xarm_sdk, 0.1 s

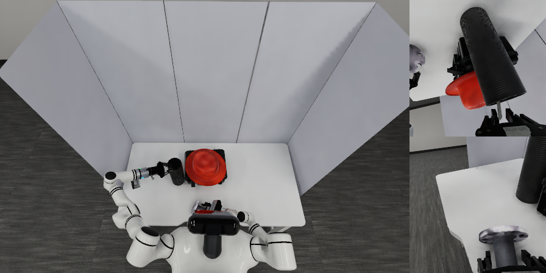R 256 50 54, 26 70 -67, 93 -36 0, 58. L 431 244 276, 41 -80 -43, 91 34 25, 21. Camera -91 26 1430, 54 1 -84, 3 -100 0
right.set_servo_cartesian([256.2, 50.2, 53.7, -179.6, -48.2, 68.9])
right.set_gripper_position(796)
left.set_servo_cartesian([430.8, 243.7, 276.2, 150.0, 60.2, 83.6])
left.set_gripper_position(294)

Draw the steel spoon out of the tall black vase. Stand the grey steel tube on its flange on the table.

right.set_servo_cartesian([262.5, 64.6, 41.3, -179.9, -48.2, 69.2])
right.set_gripper_position(793)
left.set_servo_cartesian([432.3, 240.1, 272.4, 150.0, 60.1, 83.6])
left.set_gripper_position(0)
